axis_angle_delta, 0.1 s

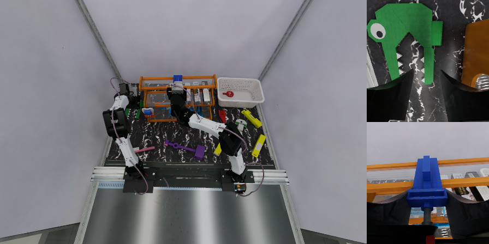R 446 76 307, 100 2 3, 2 -100 -1, 58. L 481 409 64, 51 -2 -86, -3 -100 0, 52. Camera -152 17 975, 49 2 -87, 3 -100 -1

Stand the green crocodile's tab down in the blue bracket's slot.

right position: -0.6 -0.3 -0.7; rotation: -0.19 -0.82 0.54 2.3; gripper: 1.7
left position: 0.0 0.0 0.0; gripper: 5.2
